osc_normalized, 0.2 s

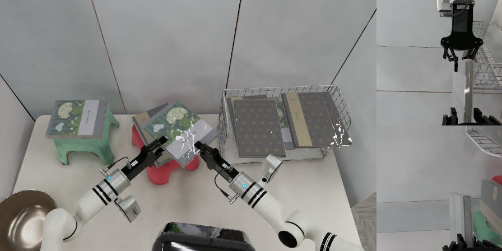R 417 -34 290, 71 70 0, 0 0 -100, 12. L 424 71 292, 71 -71 0, 0 0 -100, 35. Camera -2 3 1048, 54 -1 -84, -1 -100 0

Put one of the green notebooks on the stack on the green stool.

[0.000, 0.000, 0.000, 0.000, 0.000, 0.000, 1.00, 0.024, -0.023, -0.004, 0.000, 0.000, 0.000, -0.15]
